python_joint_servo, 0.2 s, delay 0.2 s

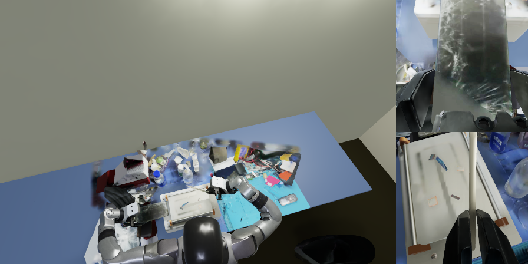R joints -47 -57 23 -23 45 52 52, 249 -40 156, 6 78 -62, 99 -10 -4, 7. L joints 25 94 4 20 -53 -30 -79, 178 276 106, 14 -67 -72, -98 -19 -1, 72. Camera -87 11 1150, 56 -2 -82, -6 -100 -2
right.servo_j([-0.825, -0.992, 0.405, -0.406, 0.784, 0.910, 0.915])
right.gripper.move(0.007)
left.servo_j([0.430, 1.645, 0.065, 0.342, -0.926, -0.525, -1.377])
left.gripper.move(0.072)

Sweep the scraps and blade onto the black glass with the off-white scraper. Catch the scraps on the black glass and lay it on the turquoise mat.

right.servo_j([-0.870, -0.951, 0.436, -0.370, 0.760, 0.878, 0.941])
right.gripper.move(0.000)
left.servo_j([0.417, 1.664, 0.029, 0.349, -0.945, -0.543, -1.365])
left.gripper.move(0.060)
